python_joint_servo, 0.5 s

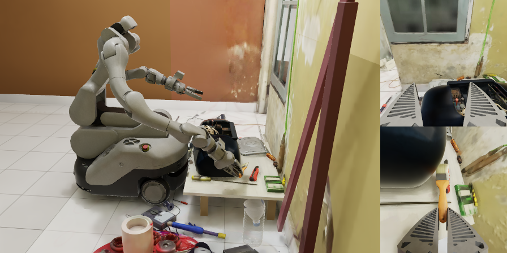R joints -28 -42 -32 -60 -19 12 34, 645 -289 253, 58 36 -73, 81 -18 56, 18. L joints 108 -1 -4 -160 -2 33 -3, 408 246 515, 93 1 -37, 0 -100 -1, 119. Camera 549 -1830 1065, -9 93 -34, 99 10 0
right.servo_j([-0.495, -0.734, -0.556, -1.049, -0.327, 0.208, 0.602])
right.gripper.move(0.018)
left.servo_j([1.888, -0.020, -0.077, -2.795, -0.031, 0.584, -0.049])
left.gripper.move(0.119)

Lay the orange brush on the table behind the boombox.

right.servo_j([-0.331, -0.547, -0.690, -0.794, -0.465, 0.294, 0.489])
right.gripper.move(0.000)
